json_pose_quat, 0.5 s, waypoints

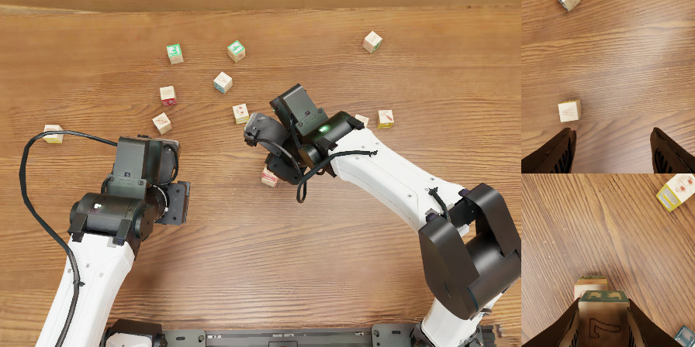R 345 14 92, 21 34 -91, 89 -46 3, 29. L 261 208 158, 40 -7 -91, -16 -99 0, 52. Camera 38 53 907, 32 -1 -95, -2 -100 0
{"right": {"position": [0.345, 0.014, 0.092], "rotation": [0.094, -0.834, -0.511, -0.184], "gripper": 0.029}, "left": {"position": [0.261, 0.208, 0.158], "rotation": [0.017, 0.975, -0.079, 0.209], "gripper": 0.052}}

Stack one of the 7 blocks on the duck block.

{"right": {"position": [0.336, 0.020, 0.084], "rotation": [0.114, -0.826, -0.523, -0.176], "gripper": 0.017}, "left": {"rotation": [0.017, 0.975, -0.080, 0.208]}}
